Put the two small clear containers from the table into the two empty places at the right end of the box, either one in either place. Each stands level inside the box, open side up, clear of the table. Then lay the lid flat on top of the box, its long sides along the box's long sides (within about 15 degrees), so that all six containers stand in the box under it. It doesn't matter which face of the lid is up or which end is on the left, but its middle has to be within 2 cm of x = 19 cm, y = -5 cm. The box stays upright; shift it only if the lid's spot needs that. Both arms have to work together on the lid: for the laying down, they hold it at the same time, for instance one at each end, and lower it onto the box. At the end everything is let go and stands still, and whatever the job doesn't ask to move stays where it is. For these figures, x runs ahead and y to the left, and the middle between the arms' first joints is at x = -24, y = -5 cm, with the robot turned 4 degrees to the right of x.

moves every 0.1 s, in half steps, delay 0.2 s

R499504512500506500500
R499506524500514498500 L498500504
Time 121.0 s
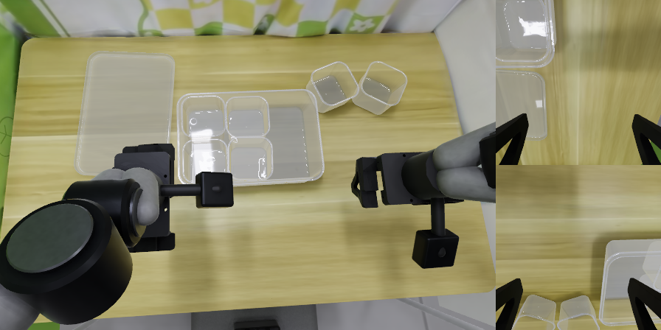C577 R556613267495600501400495493089e623557212 L470613260500600498507498400089e418525205

R498508530498518498500e493492518
R498506532500518498500e495480520
R500502538502518498492
R500504536502518498492
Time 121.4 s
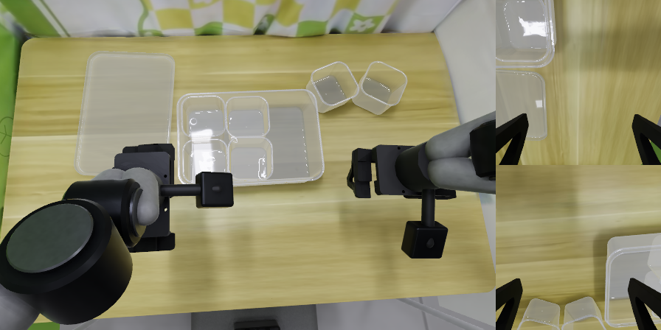C577 R555615270495600499400495501089e621558213 L470613260500600498507498400089e418525205

R496510530500516500495e493492518
R498510530500518498500e495482520
R500500536502516498500
R500500536504516498495
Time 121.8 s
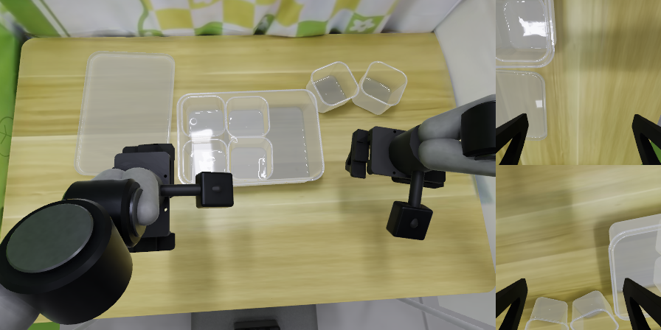C577 R555616276495600498401496513081e620557217 L470613260500600498507498400089e418525205

R496508530500516498495e491490517
R498512528498518498500e491484521
R500502538502518498500
R498498538504516498500
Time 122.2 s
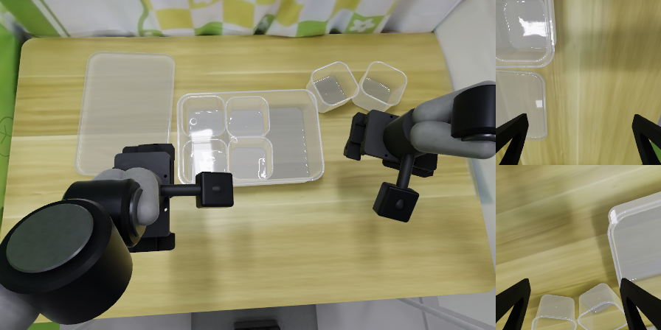C577 R554618281496600498403497524076e618556220 L470613260500600498507498400089e418525205

R496506528502516500495
R498510528500516498495e489488517
R498510530500518498500e489484521
R498504538502518498500
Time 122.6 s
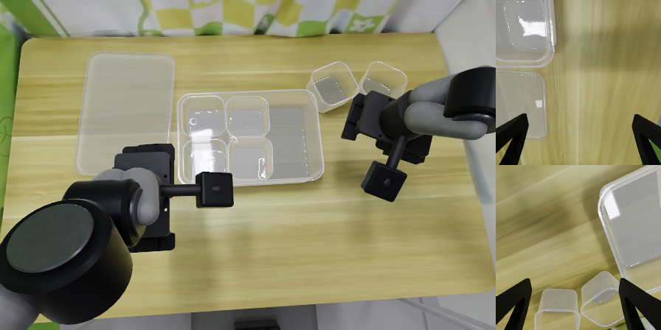C577 R553618287496600500406496535072e616556223 L470613260500600498507498400089e418525205

R498500536502516498500
R498508528500514498494
R498508530500516498494e487490519
R498508532500518498500e487484521
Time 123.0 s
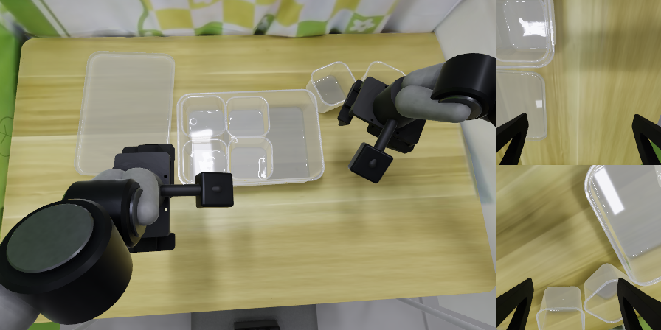C577 R552620293496600500411496545069e614556226 L470613260500600498507498400089e418525205

R498502536502518498500
R496498534504516498500
R496506530502514498495
R498508530500516498495e485492519
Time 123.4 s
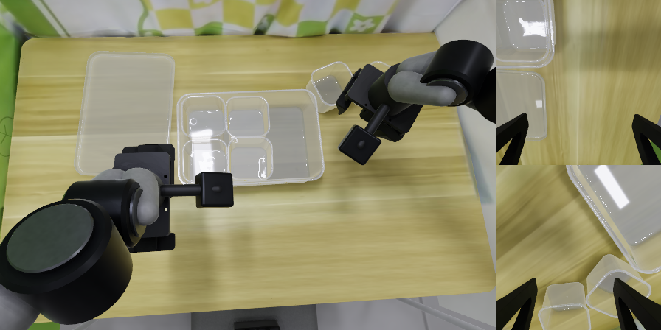C577 R552621298497600499417498555064e611555230 L470613260500600498507498400089e418525205

R500508532500518498500e483488523
R498502534502518498500
R492500532502516500500
R494506528500514500495
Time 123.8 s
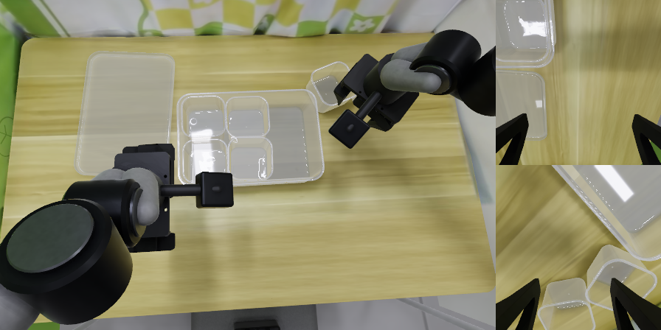C577 R552623304498600499424499564059e608555233 L470613260500600498507498400089e418525205

R498506532500516498495e481492521
R500506534500518496500e479488523
R496502534502518498500
R490502529504514500500
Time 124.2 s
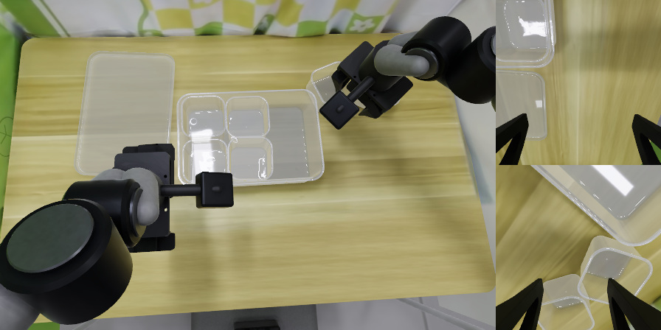C577 R551625309498600499431500573054e605556236 L470613260500600498507498400089e418525205

R494506526502514500495
R498506528502514498495
R500504526502514498500e481488519
R499504522500512498500e483482517
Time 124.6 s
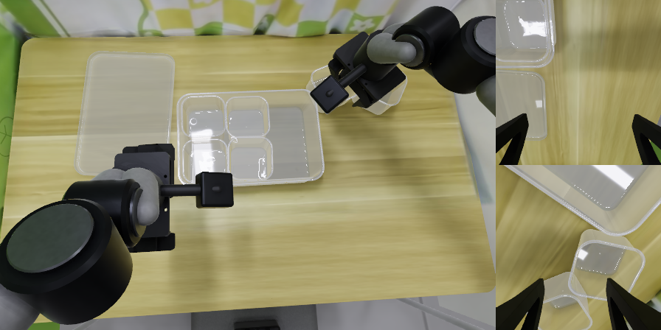C577 R550626314498600499439500579050e601556239 L470613260500600498507498400089e418525205

R499498524502510500500
R497498522502510500500
R495502518502508500500
R499504516500508498500
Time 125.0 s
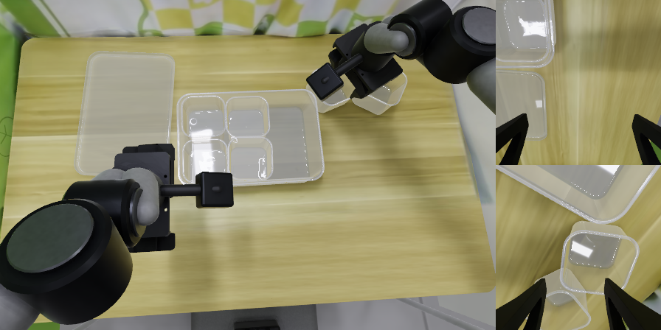C577 R550627318499600499445500584049e598555242 L470613260500600498507498400089e418525205

R501500510e491486509
R503498510502504498500e493482510
R501496514502506500500
R503500514502508498500
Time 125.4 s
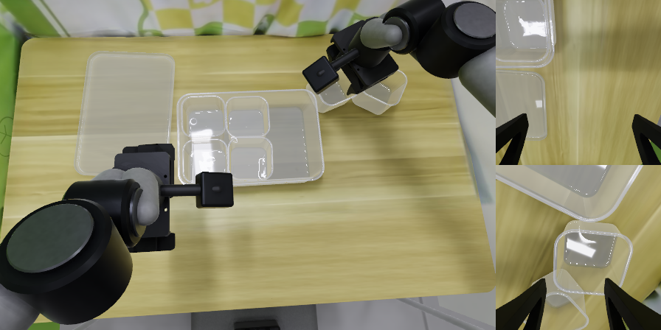C577 R549628320499600499449501586049e595555243 L470613260500600498507498400089e418525205

R497502512502506500500
R497502512502506500500
R501502514500506498500
R501502514500506498500e487488509
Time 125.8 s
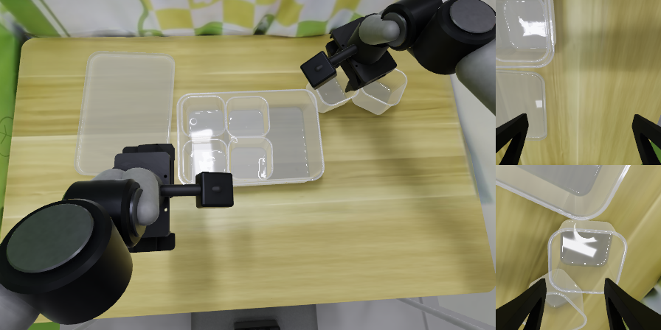C577 R549628321499600499452500588049e594554245 L470613260500600498507498400089e418525205

R499502512502506498500e487486509
R499498514502506500500
R499500512502506500500
R499504510500506498500
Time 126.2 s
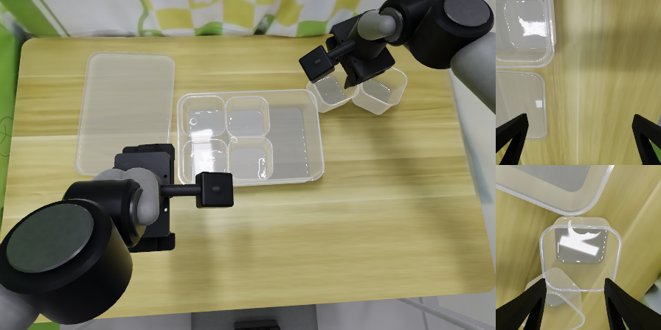C577 R549628324499600499455500589049e592553246 L470613260500600498507498400089e418525205

R500500508
R500500506
R504496506
R506498504
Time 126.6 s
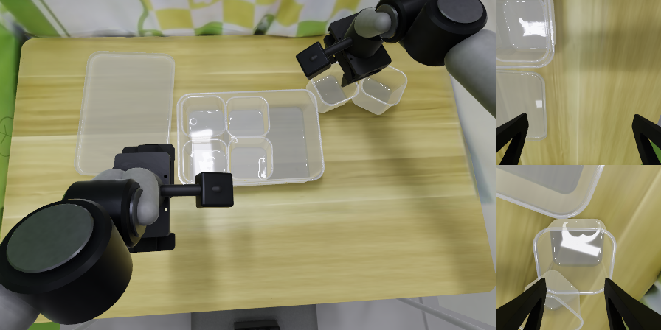C577 R548629325499600499458501591049e590554247 L470613260500600498507498400089e418525205

R506498504
R506498504
R504498502
hold
hold
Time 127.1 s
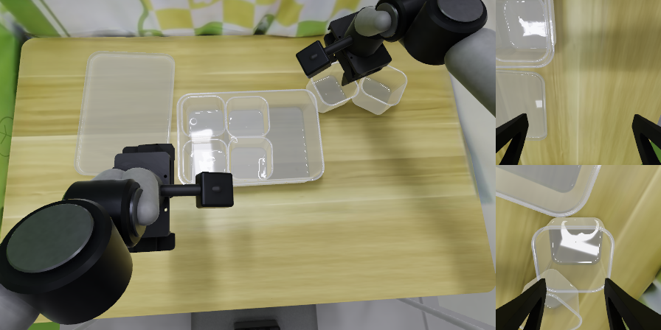C577 R548629325499600499458500591049e590553247 L470613260500600498507498400089e418525205

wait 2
R504512500
R504524500
R504532496
R496532496
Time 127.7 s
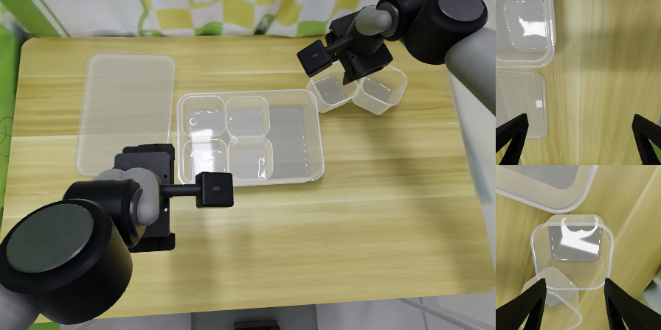C577 R549629326500600500459500591049e590554247 L470613260500600498507498400089e418525205

R494536496
R494536498
R494534496
R492532496
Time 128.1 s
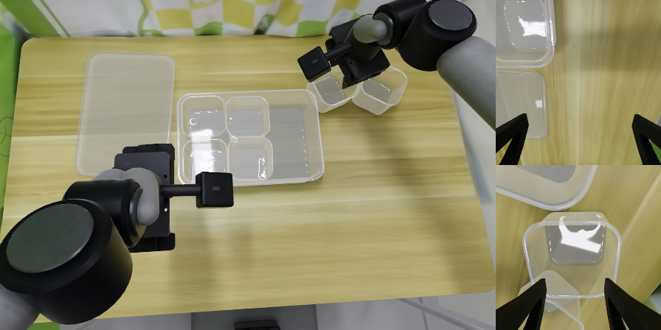C577 R551634326501600500459500591049e588556247 L470613260500600498507498400089e418525205

R492532496
R492534498
R492532496
R492528496
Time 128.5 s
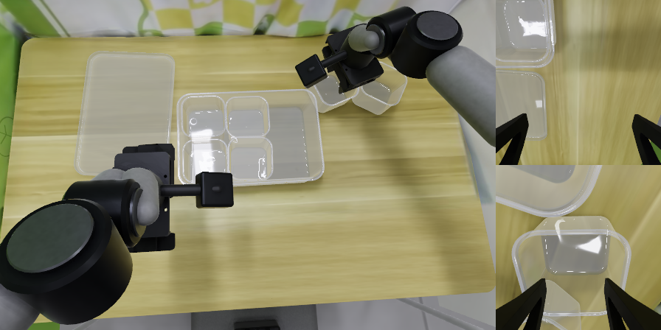C577 R551640326501600500459500591049e587558247 L470613260500600498507498400089e418525205

R492526498
R492518498500498504523
R492510496500498504523
R492504498500498502513
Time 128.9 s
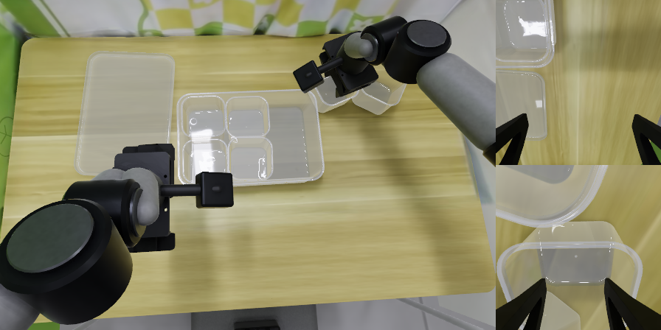C577 R551644326501600500459500591053e585560248 L470613260500600498507498400089e418525205

R494504498500498502506
R494504498500498502506
R494502498500498502506
R494480498500500502506
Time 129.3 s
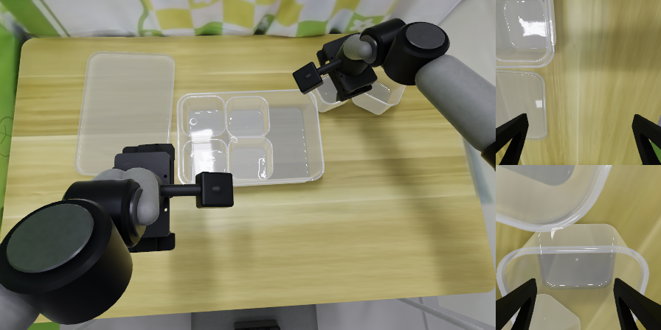C577 R551645326500600500459500591065e585560248 L470613260500600498507498400089e418525205

R494460496500500502506
R498428496500502500506
R510404499498504498506
R498394496500508498506
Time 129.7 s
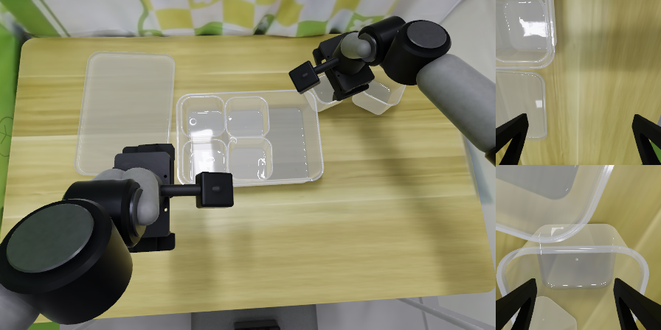C577 R548641325498600500458499591065e587559247 L470613260500600498507498400089e418525205

R487400487502512498506
R481448477500510498506
R485486477498510498506
R487506477496512498506
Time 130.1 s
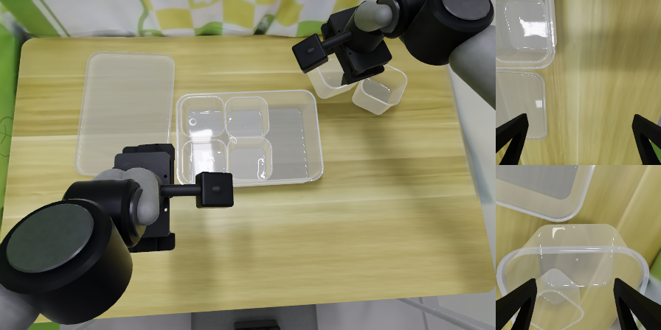C577 R545622324498600502462497592065e592551246 L470613260500600498507498400089e418525205

R484510473496512498506
R478504475498510500506e494490504
R477504477498510500506e494488504
R477502481500510500506
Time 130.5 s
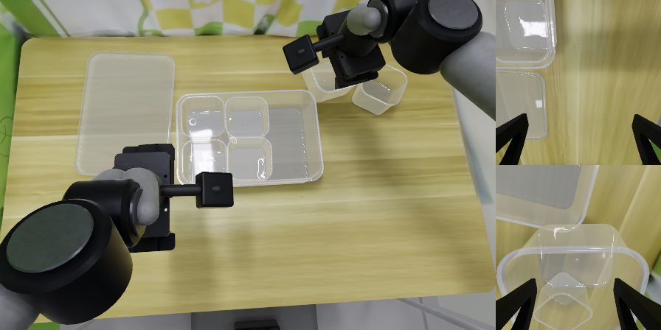C577 R542622320500600501469499595065e592551246 L470613260500600498507498400089e418525205

R478490493502508500506
R475496486500508502506
R475502482500510500506
R475502482500508500506
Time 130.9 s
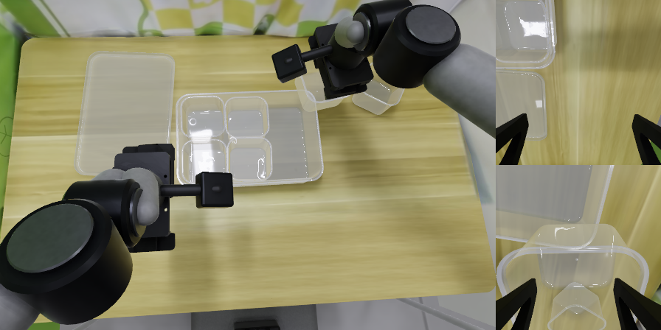C577 R539623316500600500476500597065e591550246 L470613260500600498507498400089e418525205

R475502482500506500506
R479502487500508502506
R481502487500506500506
R483500489500506500506e492492506
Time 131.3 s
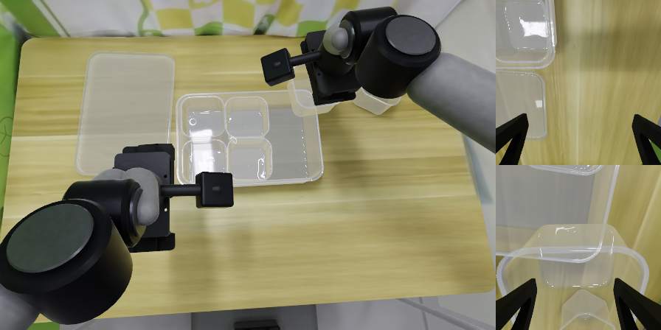C577 R535623313500600500482500598065e590551247 L470613260500600498507498400089e418525205

R483502487500504500506e492492506
R487498491500504500506
R490494497502506500506
R488498493500506500506
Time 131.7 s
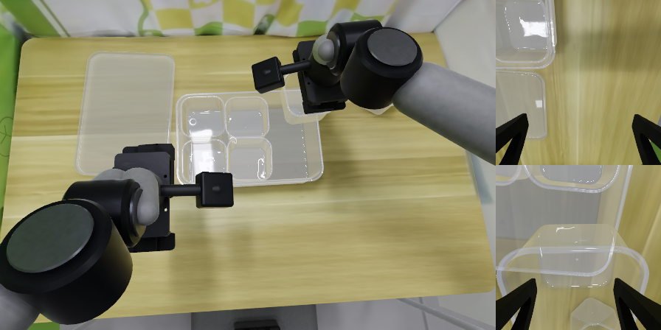C577 R532625310500600499485501599065e588551247 L470613260500600498507498400089e418525205

R487500491500504500506
R487500491500502500506
R489500491500502502506
R489500491500504502506
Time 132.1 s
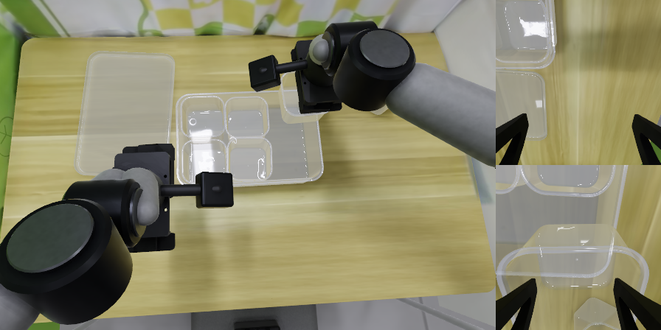C577 R530624310500600500488500599065e588551248 L470613260500600498507498400089e418525205

R491500491500504500506
R489502491500504500506
R489502489500502500506
R489500491500504500506
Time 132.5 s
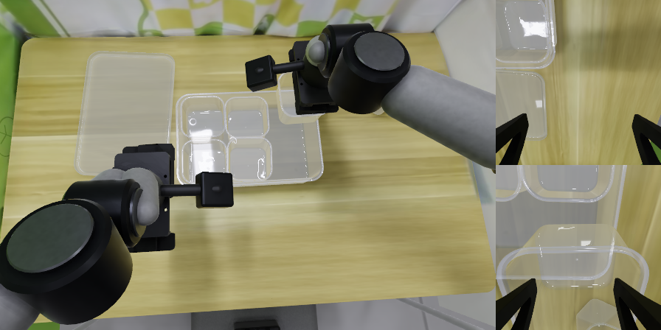C577 R529624309500600500490500600065e587551248 L470613260500600498507498400089e418525205

R489502491498504500506
R489502491500502500506
R494502494500502500506
R500502496500502500506
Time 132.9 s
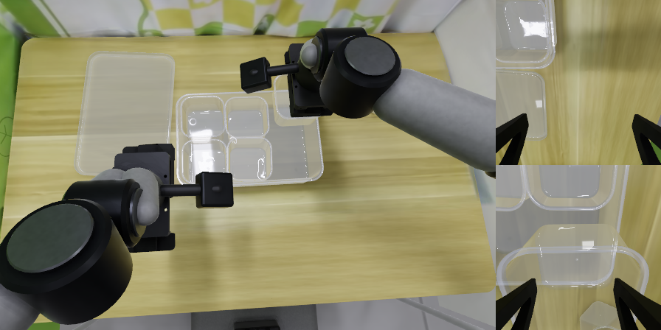C577 R527624308500600501492499600065e586552248 L470613260500600498507498400089e418525205

R500500498500502500506
R500500498498500500506
R498512496498500500506
R498524494500500500506
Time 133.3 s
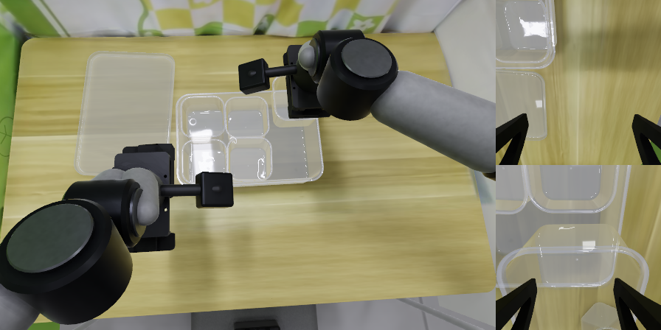C577 R527624307500600501493499600065e586552248 L470613260500600498507498400089e418525205

R498528492500500500506
R500530494498500500506
R500530500500500500506
R500530502500500500506
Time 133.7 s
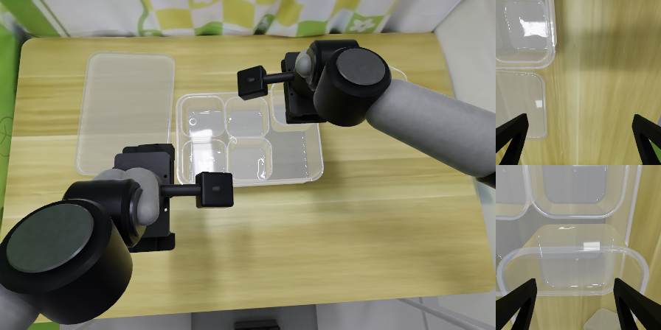C577 R526628306499600500493500600065e585554248 L470613260500600498507498400089e418525205

R498530502500500500506
R496528506500500500506
R496528508500498500506
R496530508500498500506
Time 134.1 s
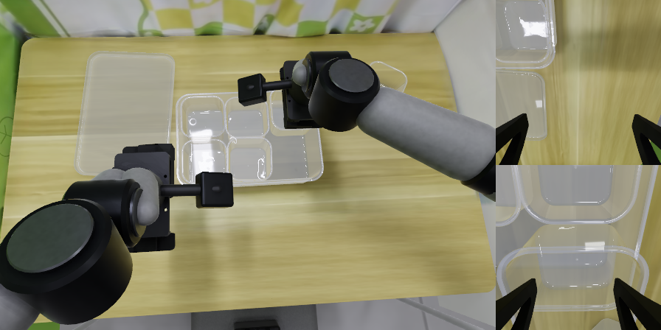C577 R526634306500600499494501600065e584557248 L470613260500600498507498400089e418525205

R498522508502500500506
R496522508502500500506
R496526508500498500506
R498524506500498500506
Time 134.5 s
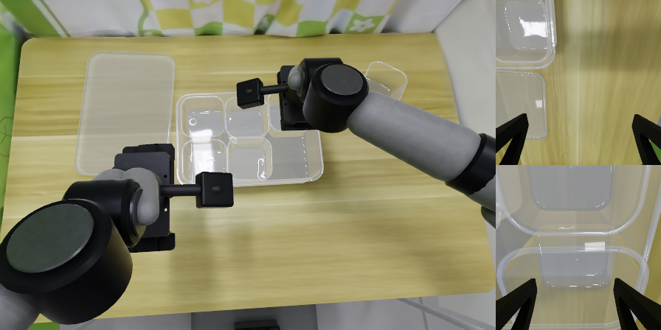C577 R526639307500600500494500600065e582560248 L470613260500600498507498400089e418525205

R498522502500500500506
R498520504502500500506
R498514504500498500496
R498506502
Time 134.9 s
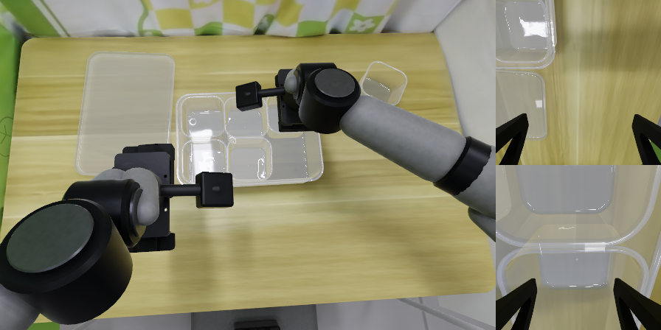C577 R526643308500600500494500600065e580562248 L470613260500600498507498400089e418525205

hold
hold
hold
hold
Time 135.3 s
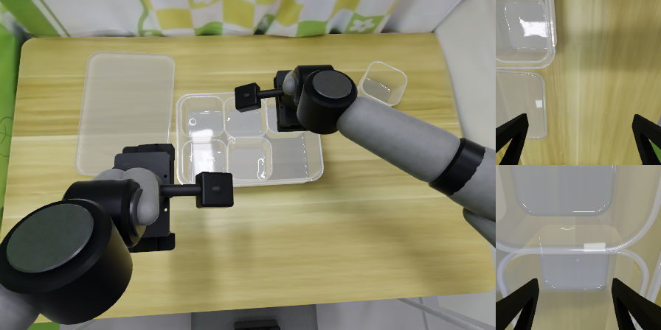C577 R525645308500600500493500600061e579563247 L470613260500600498507498400089e418525205

R500500500500500500487
R500498500500500500487
R500500500500500500493
hold
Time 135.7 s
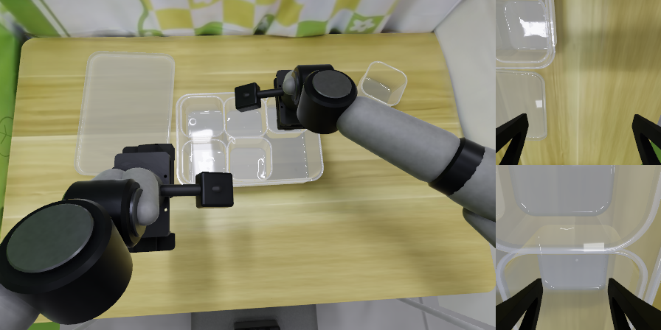C577 R525645308500600500493500600051e579563247 L470613260500600498507498400089e418525205

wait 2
R500476500
R500454500
R514422505500504500500
R535406512500510500500
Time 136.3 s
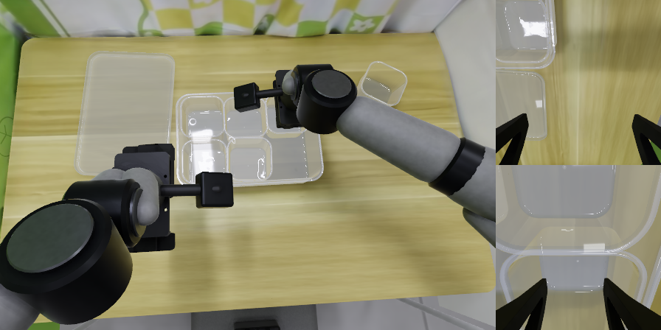C577 R524643308499600500492500600047e580562248 L470613260500600498507498400089e418525205

R543436513500512498500
R539470512500512498500
R534492504498510500500
R534496498496510500500
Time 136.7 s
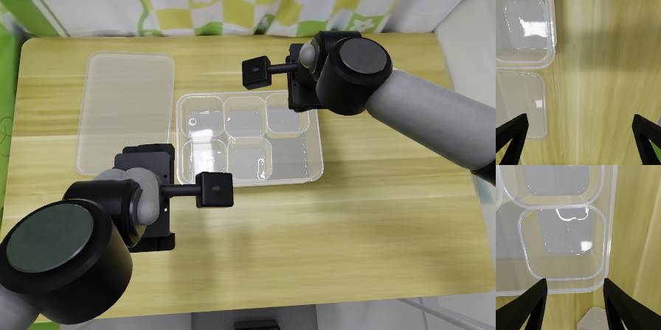C577 R528628311499600502496498600047e585554248 L470613260500600498507498400089e418525205

R534492504498510500500
R532492504498510500500
R532492504498510500500
R528494502496510500500
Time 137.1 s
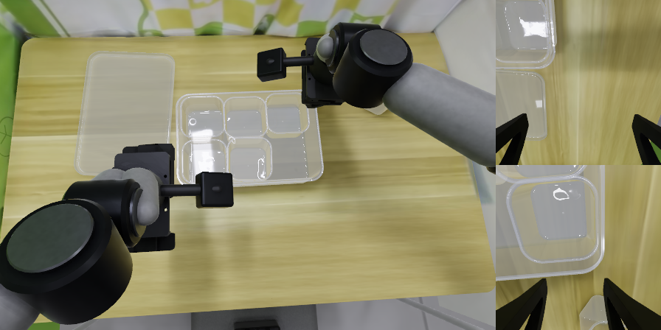C577 R534627313499600502502498600047e587553248 L470613260500600498507498400089e418525205

R528498502496510500500
R532500504498510500500
R540504506498512500500
R540504508498512500500
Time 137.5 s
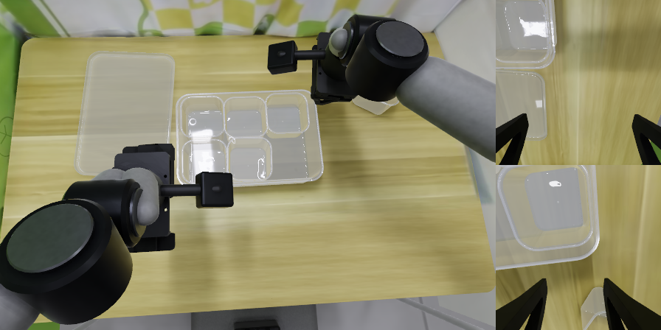C577 R538625314499600501506499600047e589553247 L470613260500600498507498400089e418525205

R538506506498512500500
R536508502498512500500
R536508504496512500500
R536506506498512498500
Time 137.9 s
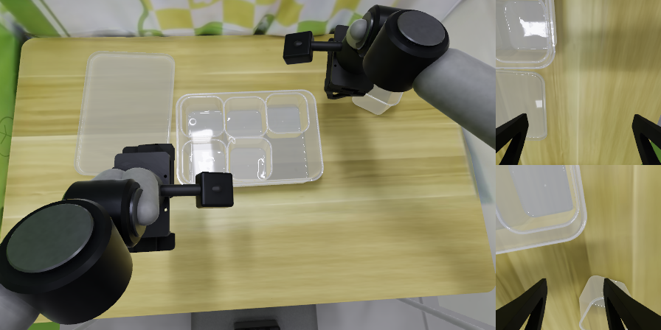C577 R544625316499600501512499599047e591552247 L470613260500600498507498400089e418525205

R536504506498510500500
R532504504498510500500
R538506506498512500500
R536508504498510500500
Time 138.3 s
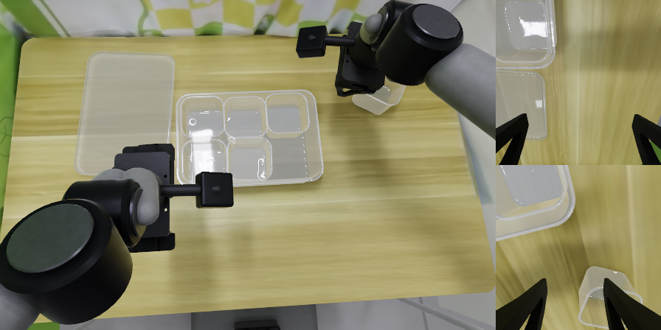C577 R549625318499600501518499598047e592552246 L470613260500600498507498400089e418525205

R536508504498510500500
R538506506498510500500
R536506506498510500500
R532506506500510500500
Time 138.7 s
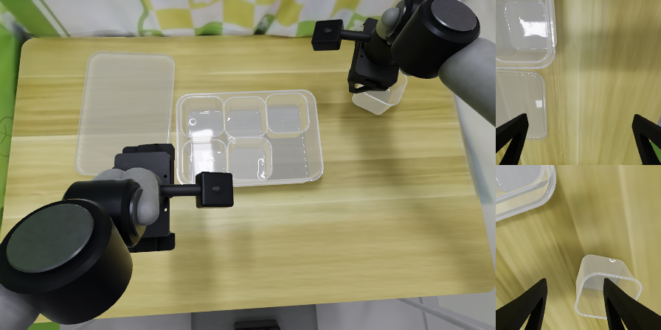C577 R555625320499600501525500597047e593552246 L470613260500600498507498400089e418525205

R530506506500510500500
R532506506498510500500
R536506506498510500500
R530504504498508500500
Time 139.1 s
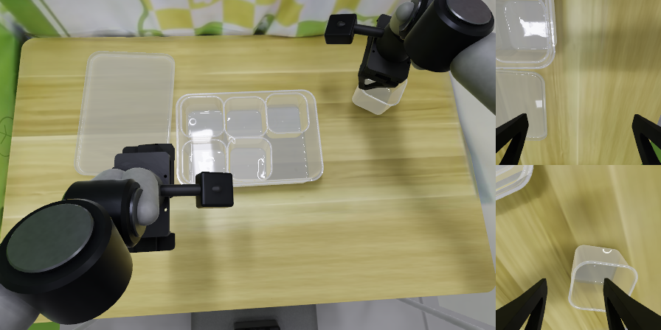C577 R561625322499600501530499595047e594552245 L470613260500600498507498400089e418525205

R526506502498506500500
R524506501498506500500
R524504503498506502500
R522504501498506502500
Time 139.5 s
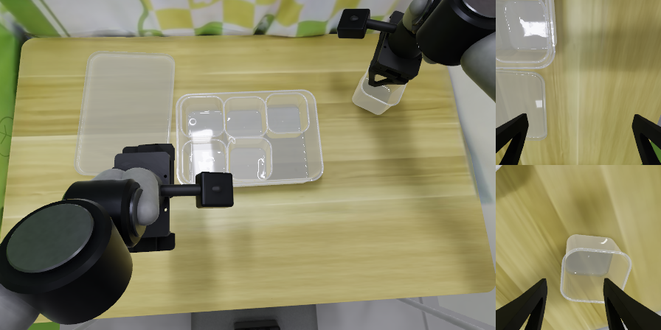C577 R566626324500600501535499594047e594552245 L470613260500600498507498400089e418525205

R520506499498506500500
R518506499498506500500
R516506499
R512504501500504500500
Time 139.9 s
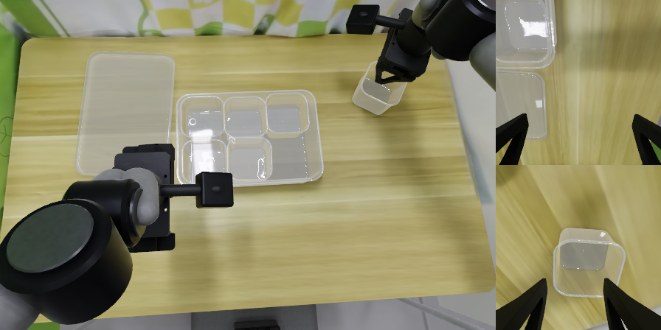C577 R569626325500600501538499593047e594552245 L470613260500600498507498400089e418525205

R510504499
R512504499498504500500
R516504501
R516504501500504500500e502508498
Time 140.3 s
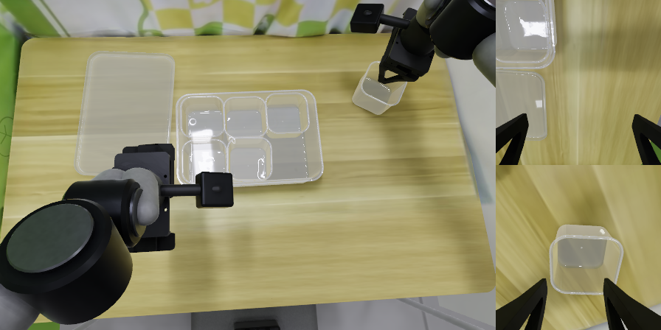C577 R571626325500600501539499592047e594552245 L470613260500600498507498400089e418525205

R510500503500504502500e502508496
R508504498
R510504497498504500500
R512504499
